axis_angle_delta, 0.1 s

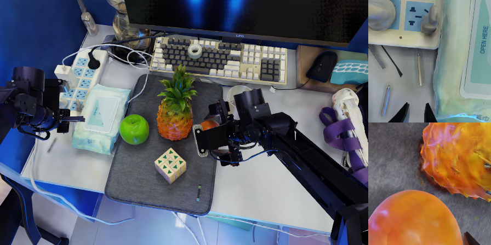R 477 -91 65, 32 48 -81, 86 22 47, 87. L 494 312 88, 33 -1 -94, -2 -100 0, 15. Camera 139 -18 764, 47 0 -88, 1 -100 0

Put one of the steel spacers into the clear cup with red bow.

right position: -1.1 -1.7 3.2; rotation: -0.13 -0.61 -0.78 0.3; gripper: 8.8
left position: 0.0 0.0 0.0; rotation: 0.01 -0.91 -0.41 0.1; gripper: 1.5
